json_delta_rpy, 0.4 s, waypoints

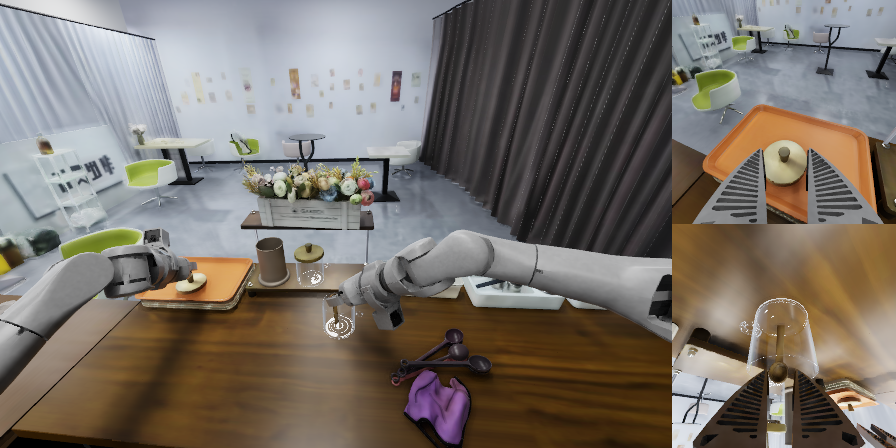R 608 33 100, 56 46 -69, -64 77 0, 33. L 701 483 136, 77 27 -58, 32 -95 0, 55. Base. Camera 54 22 609, 89 1 -46, 0 -100 -2

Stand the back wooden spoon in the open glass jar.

{"right": {"position": {"x": -10.9, "y": -3.7, "z": 29.5}, "rotation": {"roll": 0.3, "pitch": 0.8, "yaw": 0.3}, "grip": 0.27}, "left": {"position": {"x": 0.3, "y": 0.1, "z": 0.1}, "grip": 0.47}}
